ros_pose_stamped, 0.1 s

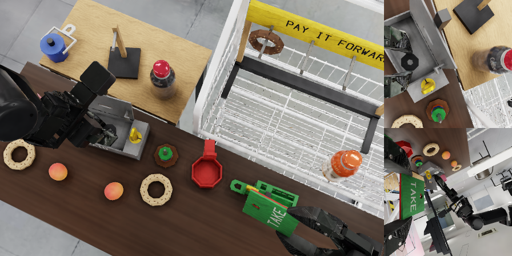R 306 -31 240, 11 99 -13, 41 7 91, 72. L 364 377 65, 28 -13 -95, -37 -93 2, 31. Camera 190 89 985, 27 12 -96, 40 -92 0
right_pose: {position: {x: 0.3061, y: -0.0313, z: 0.2405}, orientation: {x: -0.196, y: -0.724, z: -0.654, w: 0.099}}
right_gripper: {position: 0.0720}
left_pose: {position: {x: 0.3644, y: 0.3766, z: 0.0649}, orientation: {x: 0.971, y: -0.183, z: 0.150, w: 0.037}}
left_gripper: {position: 0.0306}

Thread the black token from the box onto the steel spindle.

right_gripper: {position: 0.0583}
left_pose: {position: {x: 0.3658, y: 0.3459, z: 0.1056}, orientation: {x: 0.973, y: -0.174, z: 0.147, w: 0.042}}
left_gripper: {position: 0.0175}
